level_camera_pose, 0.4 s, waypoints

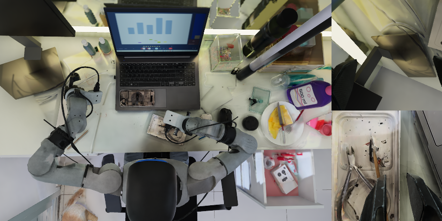R 64 828 45, -47 87 14, 33 2 95, 20. L -312 745 177, -40 72 57, -29 49 -82, 82. Camera 863, 5 99 11, 100 -5 0
R516707261453587514533502595020 L422686294460572557471549418082

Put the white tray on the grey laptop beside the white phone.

R515709261454587515533501594000
